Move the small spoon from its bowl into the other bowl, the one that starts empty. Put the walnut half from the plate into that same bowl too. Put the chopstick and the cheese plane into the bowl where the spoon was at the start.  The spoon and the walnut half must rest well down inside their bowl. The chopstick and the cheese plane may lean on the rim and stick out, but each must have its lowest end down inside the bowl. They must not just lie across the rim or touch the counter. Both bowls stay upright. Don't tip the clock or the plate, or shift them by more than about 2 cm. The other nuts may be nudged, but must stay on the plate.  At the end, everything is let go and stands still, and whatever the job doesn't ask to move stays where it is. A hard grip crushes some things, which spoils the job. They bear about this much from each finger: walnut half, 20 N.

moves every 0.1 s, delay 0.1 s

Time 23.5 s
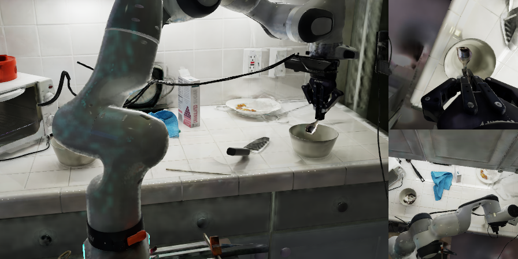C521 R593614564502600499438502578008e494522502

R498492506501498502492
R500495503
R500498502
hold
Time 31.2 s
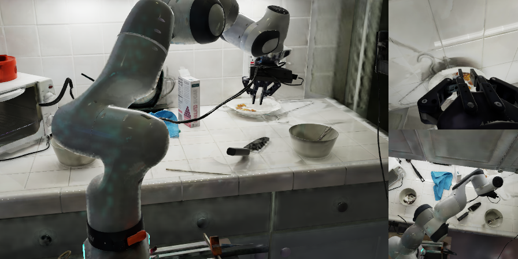C521 R556624634490594533400490498023e493537519

R493514543506487499500
R490514546507486499500
R492514538505488499500
R494514534504490500500
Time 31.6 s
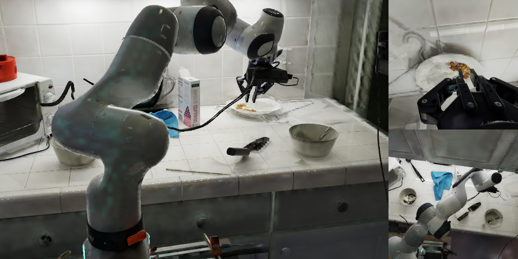C521 R552626645488592537401493486023e494544522

R496513530504490500500
R496511528503491500500
R496511525503492501500
R497511521502493501500
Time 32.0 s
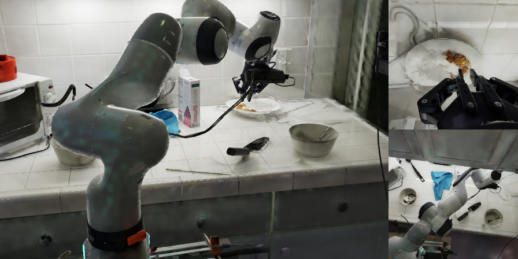C521 R549627652486591540403494478023e496551526

R498511518502494501500
R499510516502494500500
R499510514502495500500
R499510513501495500500
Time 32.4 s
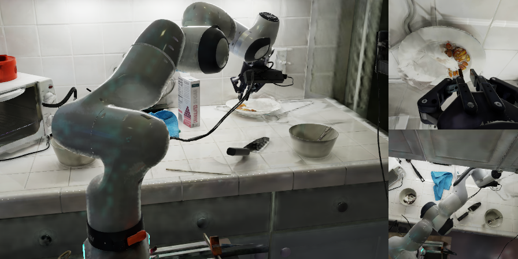C521 R547628657484590541404495473023e496556528

R498510513501495501500
R500510510500496501500
R501510508500497500500
R503511505
